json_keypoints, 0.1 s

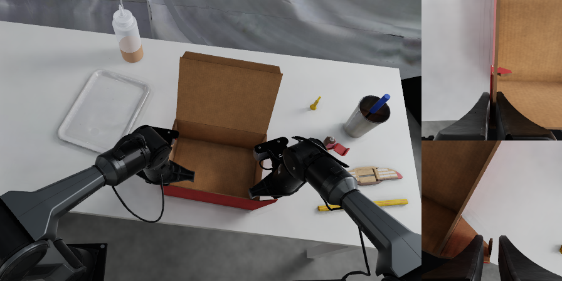R 233 -147 108, 1 0 -100, 47 -88 0, 14. L 223 131 94, 4 0 -100, -2 -100 0, 5. Camera -2 14 851, 42 2 -91, 14 -99 5
{"right": {"points": [232.7, -147.6, 228.3, 225.4, -132.4, 108.3, 241.3, -161.9, 108.3]}, "left": {"points": [217.9, 131.8, 213.9, 222.5, 118.9, 94.0, 223.1, 143.8, 94.0]}}

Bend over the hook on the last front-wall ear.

{"right": {"points": [230.7, -148.2, 237.2, 224.4, -132.5, 117.2, 240.0, -161.5, 117.1]}, "left": {"points": [217.9, 131.7, 213.9, 222.5, 121.4, 94.0, 222.9, 141.4, 94.0]}}
